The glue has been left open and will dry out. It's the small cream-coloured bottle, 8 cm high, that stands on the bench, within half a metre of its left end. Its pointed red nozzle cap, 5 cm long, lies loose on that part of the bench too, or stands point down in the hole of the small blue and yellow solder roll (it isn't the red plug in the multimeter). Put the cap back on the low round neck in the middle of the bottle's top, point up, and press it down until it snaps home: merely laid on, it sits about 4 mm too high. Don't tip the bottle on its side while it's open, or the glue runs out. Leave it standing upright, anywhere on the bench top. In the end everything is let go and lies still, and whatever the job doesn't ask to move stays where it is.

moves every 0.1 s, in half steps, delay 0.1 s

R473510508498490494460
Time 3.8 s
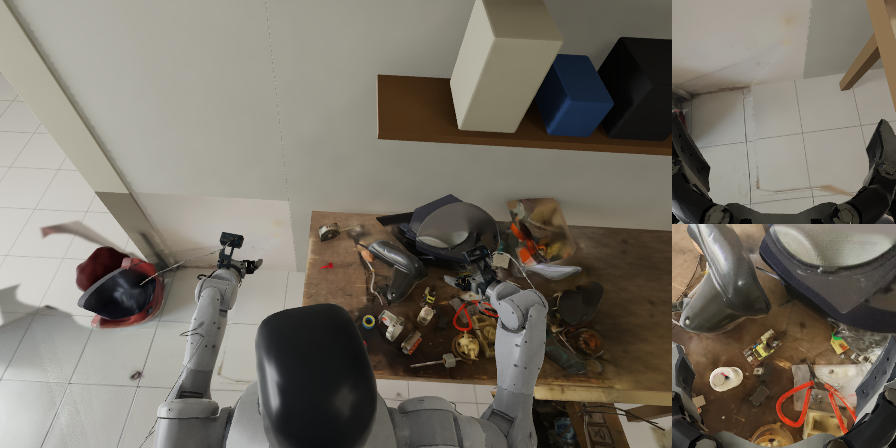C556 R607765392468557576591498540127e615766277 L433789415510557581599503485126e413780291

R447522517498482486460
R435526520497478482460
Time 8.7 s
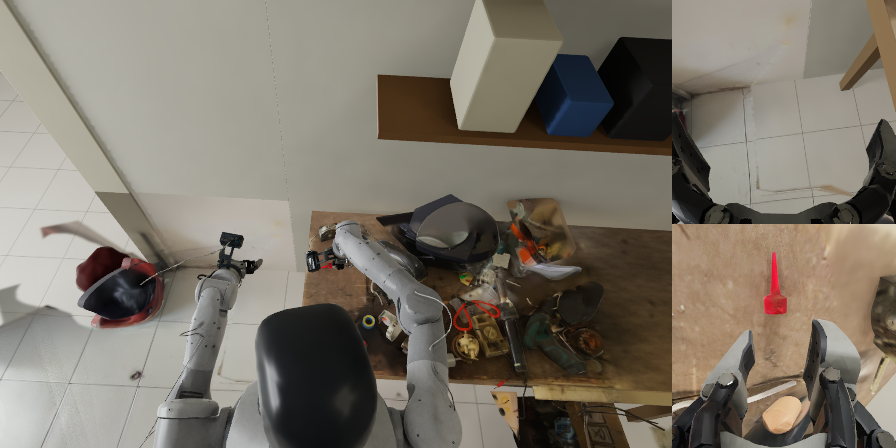C556 R509812423481596521477475594039e563737345 L433789415510557581599503485126e413780291

R490534503496500499500
R492542500493502498500
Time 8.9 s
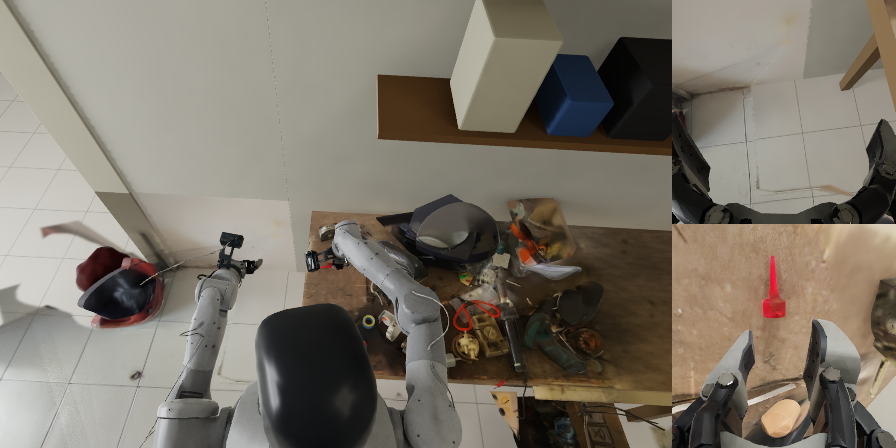C556 R507815423480596520477476594039e560738345 L433789415510557581599503485126e413780291

R496540501495502497500
R497528503
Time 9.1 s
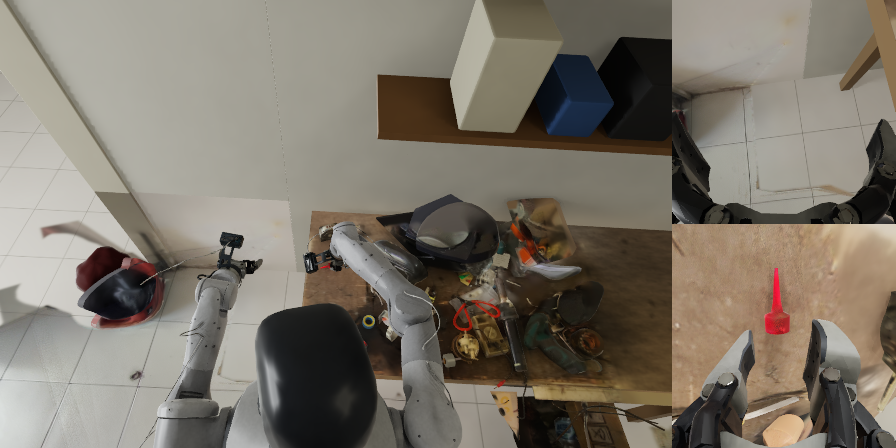C556 R507818424481596518477478595039e556739345 L433789415510557581599503485126e413780291

R501522502497500499500
R500514500
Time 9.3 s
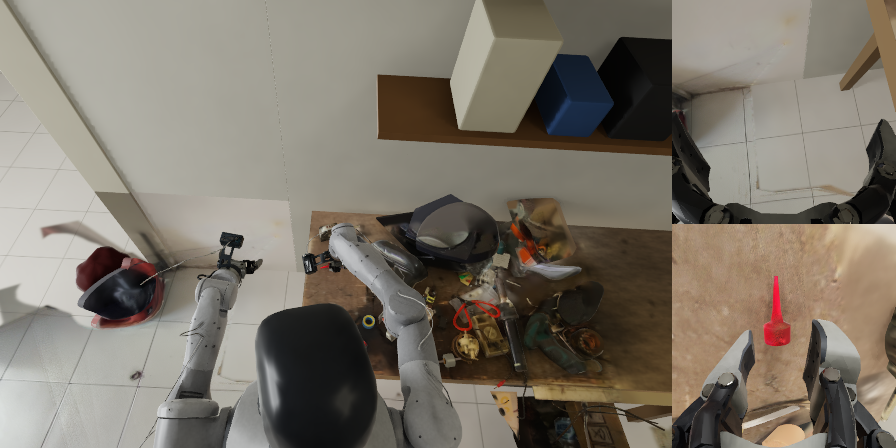C556 R506821423480597517477479595039e553739345 L433789415510557581599503485126e413780291

R508506504
R503502503500502500462
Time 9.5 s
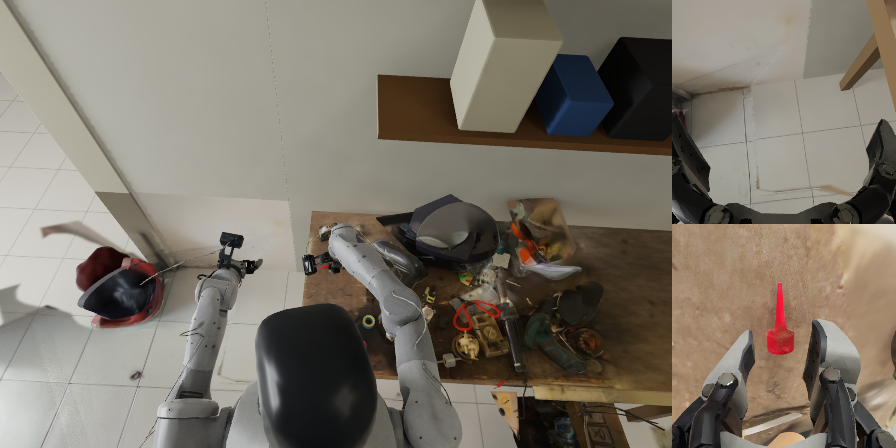C556 R506822424481597517477479595039e552739345 L433789415510557581599503485126e413780291

R501500502500500500462
R500502500500500500475
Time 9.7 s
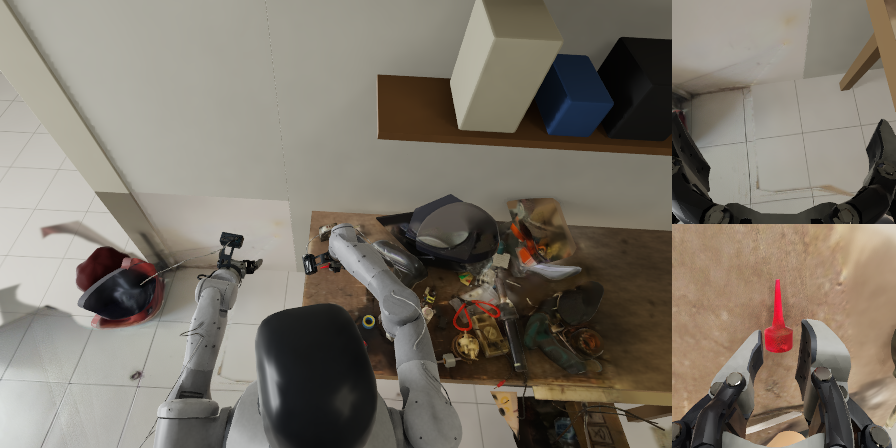C556 R506822424481597517477479595019e551739345 L433789415510557581599503485126e413780291

R500502500500500500482
R500500500500500500482
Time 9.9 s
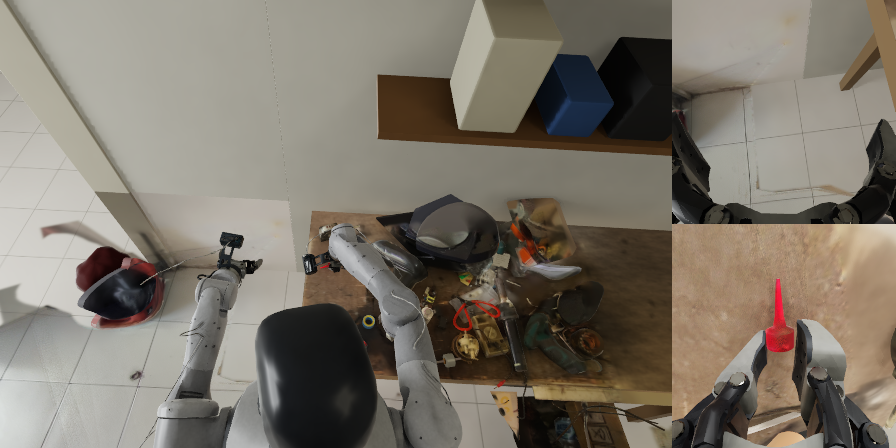C556 R506822424481597517477479595019e551739345 L433789415510557581599503485126e413780291

R502500499500500500482
R502488499496516501490
